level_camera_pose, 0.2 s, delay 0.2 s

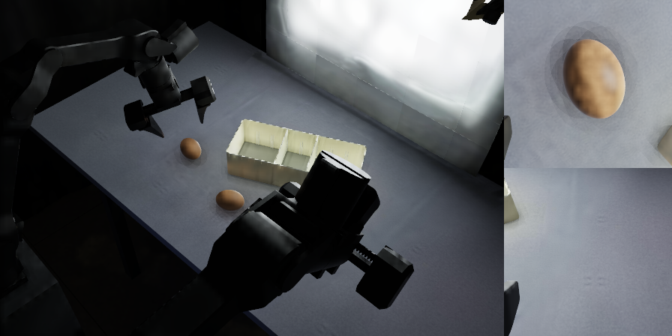R 139 557 403, 52 66 54, 71 1 -70, 86. L -152 732 828, 22 97 12, 94 -24 25, 86. Camera 830, 0 72 69, 100 0 0
R535639351552566554571501430086 L462683457522597512594476525086

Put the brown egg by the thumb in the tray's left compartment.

R535639351552565554571501430086 L462689458518598506591481537086
